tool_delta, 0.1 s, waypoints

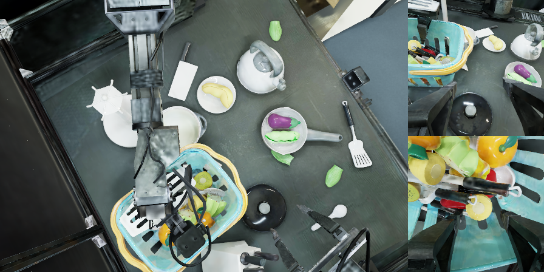R -95 662 -29, -9 99 -9, -76 -13 -63, 51. L 162 586 -63, -60 34 72, 73 -12 67, 59. Camera 759, 0 99 17, 100 0 0

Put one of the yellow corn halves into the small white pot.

R496498517500501501501 L500500500500500500500
